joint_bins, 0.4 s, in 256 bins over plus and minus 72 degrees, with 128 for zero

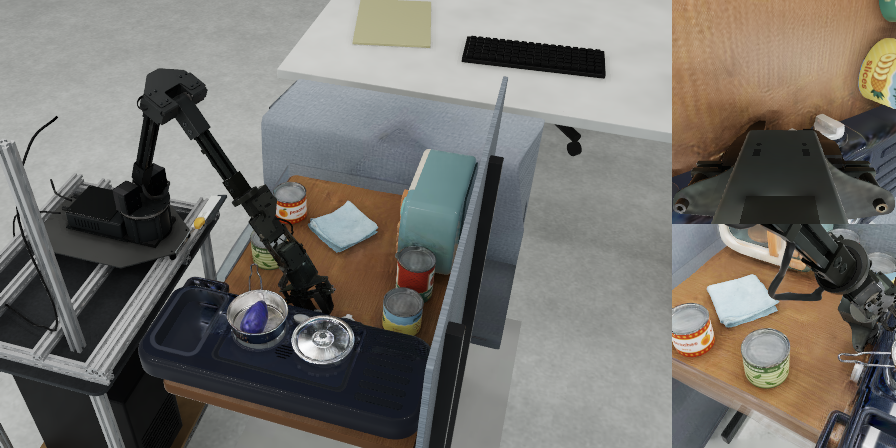R joints -17 21 26 17 10 -121, 381 -111 27, 53 -13 -84, 85 0 53, 28. Camera 658 -913 956, -22 72 -66, 96 29 0

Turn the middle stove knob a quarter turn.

128 128 129 132 127 124 198
